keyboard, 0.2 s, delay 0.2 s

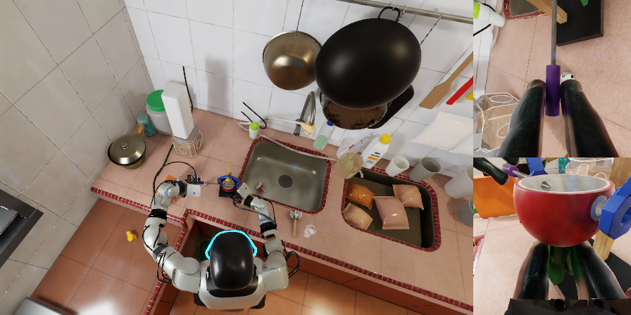R -20 1056 494, -81 18 56, 58 5 81, 17. L -159 1003 504, 56 63 54, -6 68 -73, 12. Camera 1131, 1 84 54, 100 -2 0

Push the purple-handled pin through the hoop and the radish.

R> x17 L> d11 s1 x12
